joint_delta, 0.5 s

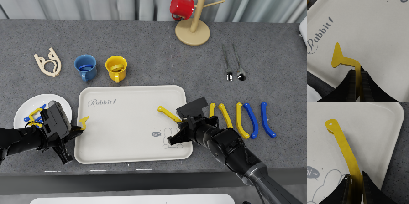R joints 29 68 -41 -2 29 6, 280 -162 60, 56 27 -79, 41 -91 -2, 12. L joints 0 70 -40 -58 51 97, 257 163 79, 40 -58 -70, -87 -48 -10, 7. Camera 12 -16 745, 45 -7 -89, -5 -100 6

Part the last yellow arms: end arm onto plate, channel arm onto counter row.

R551464523174578999488 L701470533471526579493
